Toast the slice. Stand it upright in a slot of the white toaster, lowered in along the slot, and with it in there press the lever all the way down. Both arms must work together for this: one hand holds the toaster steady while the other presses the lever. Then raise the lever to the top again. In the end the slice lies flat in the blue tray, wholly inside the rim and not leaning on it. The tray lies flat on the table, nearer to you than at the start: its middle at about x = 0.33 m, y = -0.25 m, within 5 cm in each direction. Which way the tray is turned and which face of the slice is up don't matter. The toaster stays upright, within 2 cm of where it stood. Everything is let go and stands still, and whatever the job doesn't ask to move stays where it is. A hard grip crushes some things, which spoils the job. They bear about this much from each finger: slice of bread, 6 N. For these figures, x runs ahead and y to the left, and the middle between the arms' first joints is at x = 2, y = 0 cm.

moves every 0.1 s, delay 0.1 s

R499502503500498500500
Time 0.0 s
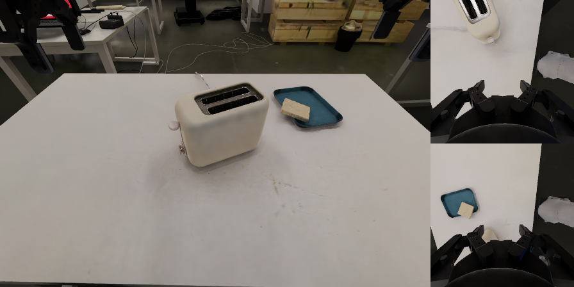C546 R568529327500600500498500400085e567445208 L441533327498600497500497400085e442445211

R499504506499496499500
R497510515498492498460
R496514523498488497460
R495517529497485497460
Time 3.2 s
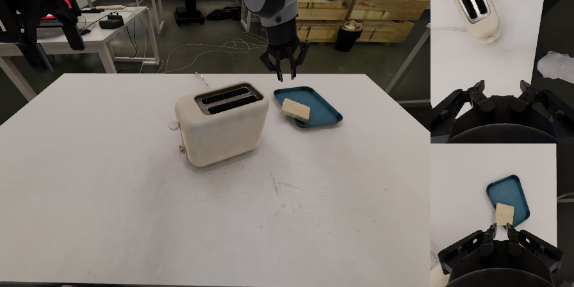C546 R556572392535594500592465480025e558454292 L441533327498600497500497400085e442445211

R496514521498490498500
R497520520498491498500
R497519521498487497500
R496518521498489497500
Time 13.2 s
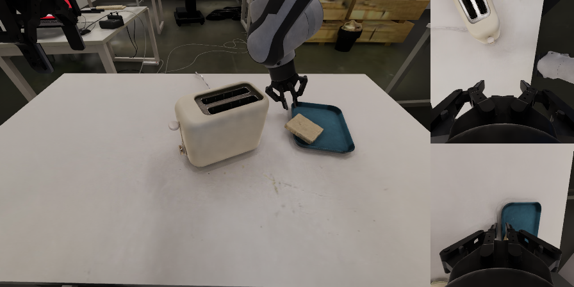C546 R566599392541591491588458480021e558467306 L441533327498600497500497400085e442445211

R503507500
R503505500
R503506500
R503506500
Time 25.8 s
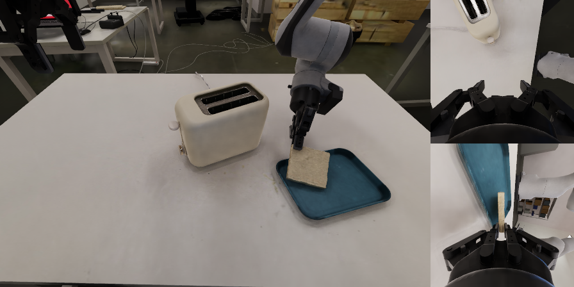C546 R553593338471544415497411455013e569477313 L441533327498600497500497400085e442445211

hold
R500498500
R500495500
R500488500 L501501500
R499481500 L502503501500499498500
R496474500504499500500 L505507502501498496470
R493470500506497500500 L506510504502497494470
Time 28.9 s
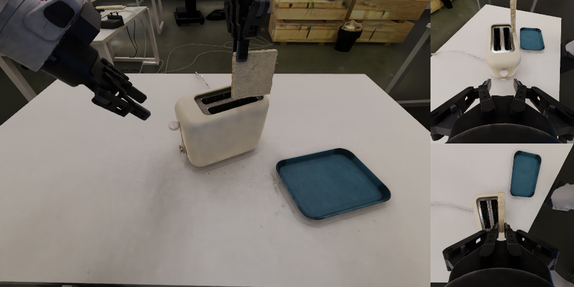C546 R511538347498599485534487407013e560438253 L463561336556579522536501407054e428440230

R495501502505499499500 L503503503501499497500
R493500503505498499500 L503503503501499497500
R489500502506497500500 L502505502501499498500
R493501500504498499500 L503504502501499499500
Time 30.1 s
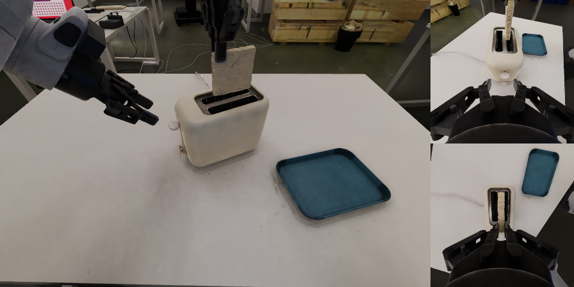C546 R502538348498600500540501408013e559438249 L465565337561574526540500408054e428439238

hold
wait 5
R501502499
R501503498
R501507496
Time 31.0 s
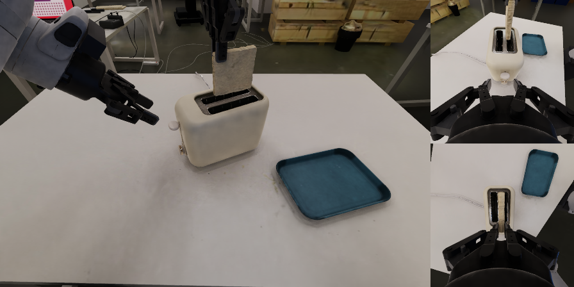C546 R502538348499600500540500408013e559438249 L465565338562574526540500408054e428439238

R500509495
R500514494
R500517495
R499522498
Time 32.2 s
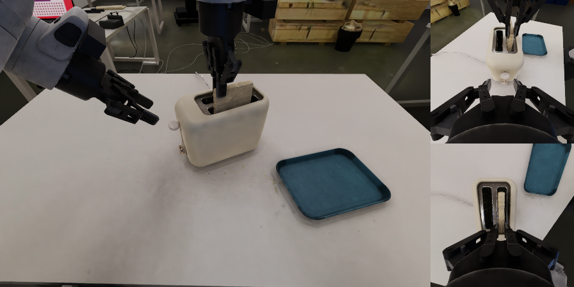C546 R503557346499600500540500408013e557439255 L465565338562574526540500408054e428439238

R500508500
R500505500
R500505500
R500506500
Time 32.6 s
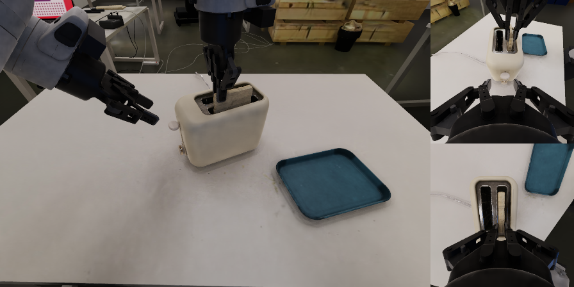C546 R503559346499600500540500408013e557439257 L465565338562574526540500408054e428439238

R500506500
R499503501500500501517
R499500501500500501517
R500500500500500501514
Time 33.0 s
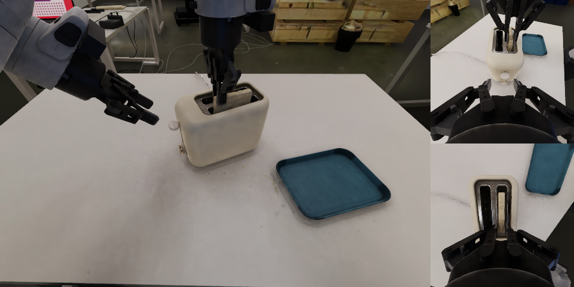C546 R503561346499600500540500408020e557439258 L465565338562574526540500408054e428439238

R500501499500500500505
hold
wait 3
R497500499 L501503500
R494500498 L503505499
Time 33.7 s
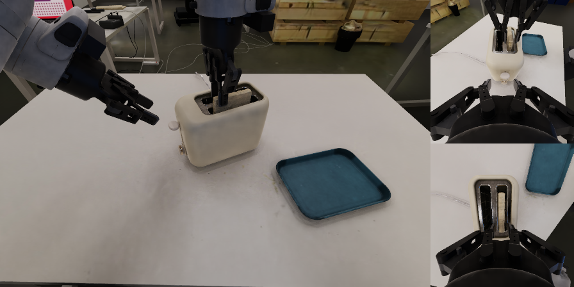C546 R502561346499600500540500408030e557439258 L465565338562574526540499408054e428439239

R486499494 L507511499
R480499492 L510514499
R477499491 L511516500
R479500492499500501500 L511514502
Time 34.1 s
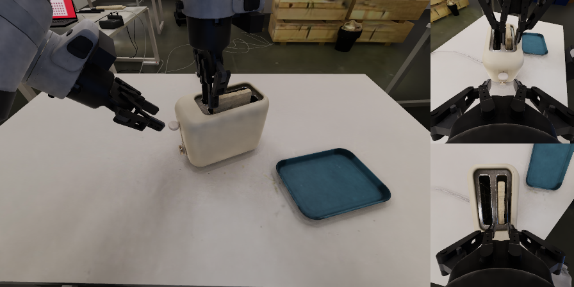C546 R496561343498600500540501408030e556439258 L469570337562574526539499408054e430438244

R489500496 L506508503
R490500498498500503470 L505508503
R490500499498500505470 L506508504
R491500500498500505473 L506506503
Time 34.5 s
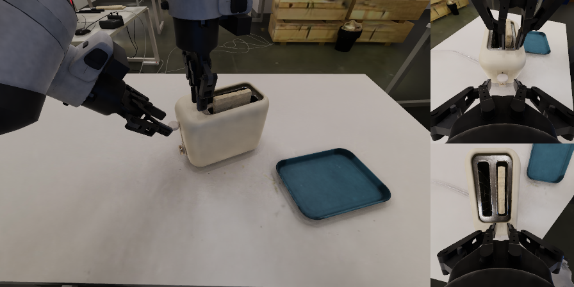C546 R491561341495600499540501408022e555440258 L472574338562574526540499408054e433438250

R493501501497500506483 L505505502
R493501502496500508492 L503504502
R495501503498500506500 L503504500
R498503502499500503500 L503503501
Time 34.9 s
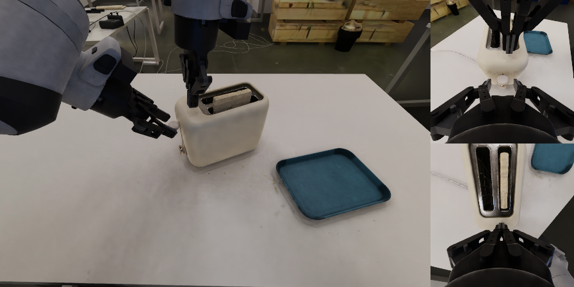C546 R488561342486599495539501408001e554440260 L473576339562574526540500408054e436438254

R497503499 L502501501
R497505500
R499506501
R499506500 L501499500
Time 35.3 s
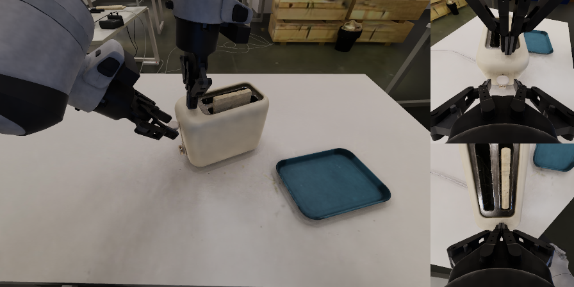C546 R487562342484599494539501408001e554440261 L474577339562574526540500408054e437438255

R500505500
R499504500 L500499500500500500460
R499504500 L500500500500500500460
R499504500 L500500500500500500460
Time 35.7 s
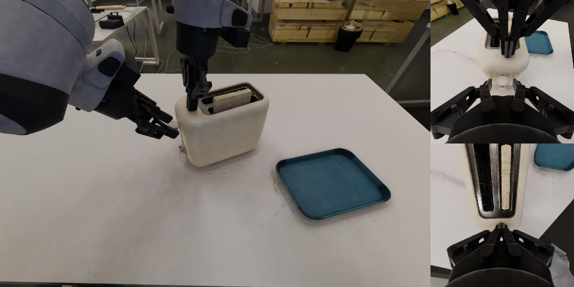C546 R487563342484599494539501408001e554440262 L474577339562574526539500408046e437438255

R499504500 L500500500500500500460
R499504500 L500500500500500500467
R499504500 L500500500500499500470
R499504500 L500500500500500500470
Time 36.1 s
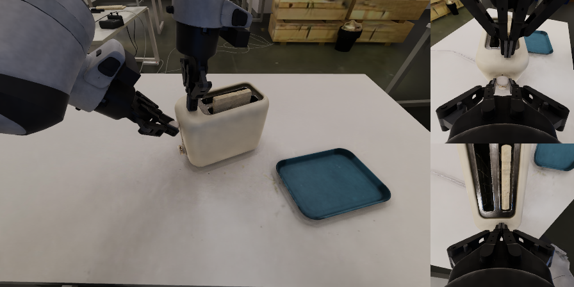C546 R487563342484599494539501408001e554440262 L474577339562574526539500408030e437438256

R499504500 L500500500500500500470
R499504500
R499504500
R499504500
R499504500
R499504500
R499504500
R499504500
R499504500 L500503500
R499504500 L500506500
R499504500 L500515500
R499504500 L500521500
R499504500 L500515500
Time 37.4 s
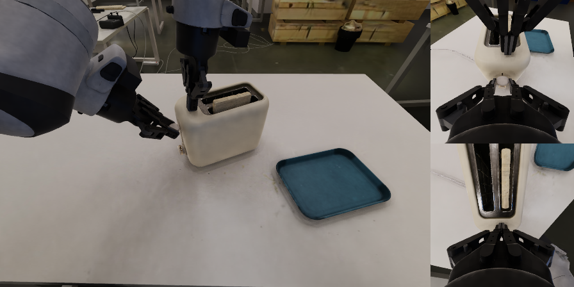C546 R487563342484599494539501408001e554440262 L474580339562574526539499408030e439439259

R500504500 L500512500
R500504500 L500511500
R499504500 L500515500
R499504500 L500512500
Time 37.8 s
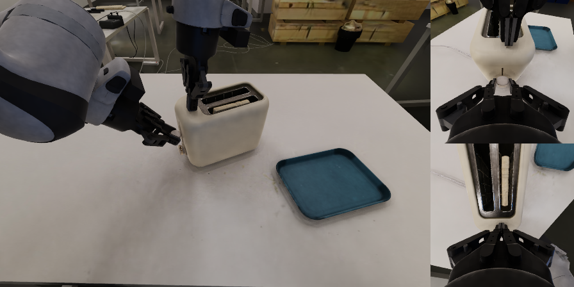C546 R487563342484599494539501408001e554440262 L474585339562574526539499408030e444440265

R500504500 L500509500
R499504500 L500508500
R499504500 L500509500
R500504500 L500508500
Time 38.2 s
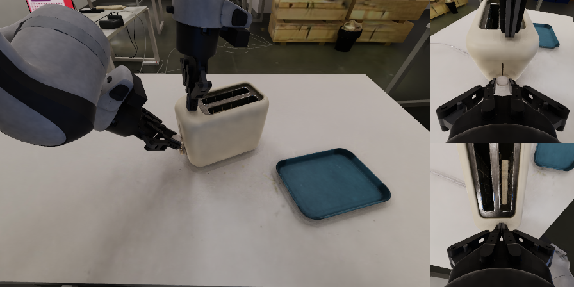C546 R487563342484599494539501408001e554440262 L474588339562574526539499408030e446441269

R500504500 L500506500
R499504500 L500505500
R499504500 L500504500
R500504500 L500504500
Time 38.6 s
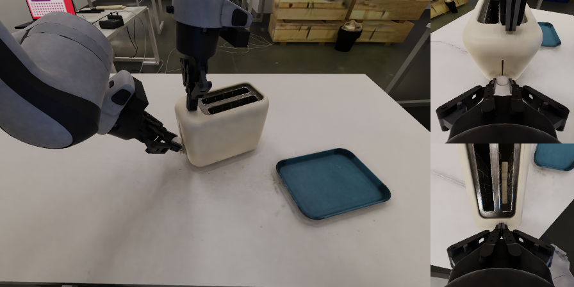C546 R487563342484599494539501408001e554440262 L474590339562574526539499408030e448442271

R500504500 L500503500
R499504500 L500502500
R499504500 L500502500
R499504500 L500502500
R499504500 L500502500
R500504500 L500502500
R500504500 L500502500
R499504500 L500502500
R499504500 L500502500
R499504500 L500502500
R499504500 L500502500
R500504500 L500502500
R500504500 L500502500
R499504500 L500499500
R499504500 L500496500
R500504500 L500487500
R500504500 L500479500
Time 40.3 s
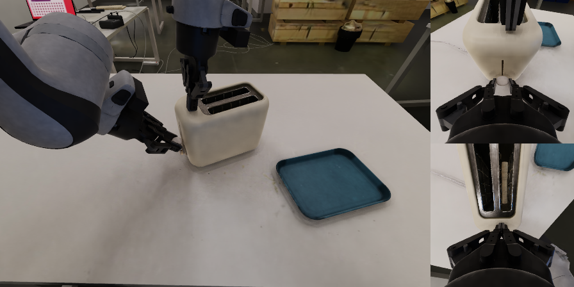C546 R487563342484599494539501408001e554440262 L474590339562574526539499408030e447441270

R499504500 L500474500
R500504500 L500474500
R500504500 L500481500
R500504500 L500485500
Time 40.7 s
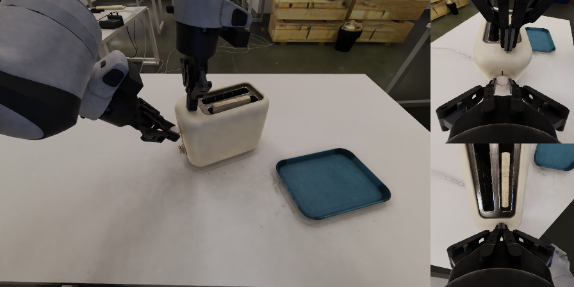C546 R487563342484599494539501408001e554440262 L474580339562574526539500408030e440439260

R500504500 L500491500
R500504500 L500494500
R500504500
R500504500
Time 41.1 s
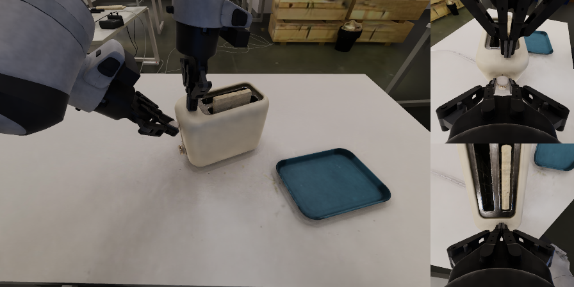C546 R487563342484599494539501408001e554440262 L474577339562574526539500408030e437438256

R500504500
R500504500
R500504500
R500504500
R500504500
R500504500
R500504500
R500504500
R500504500
R500504500
R500504500
R500503500500499501540 L500500500500499500530
R500502499500499501540 L500500500500499500530
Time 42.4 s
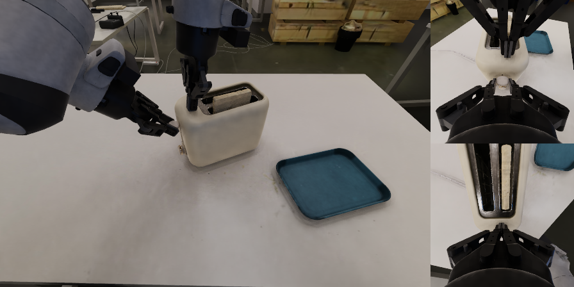C546 R487563342484599494539501408003e554440261 L474577339561574526539500408030e437438255

R500500498499500500540 L500500500500500500530
R502498496499500499531 L500501499501501500522
R501495497500500500522 L500502499500500500514
R501492498500500500513 L500501500500500500505
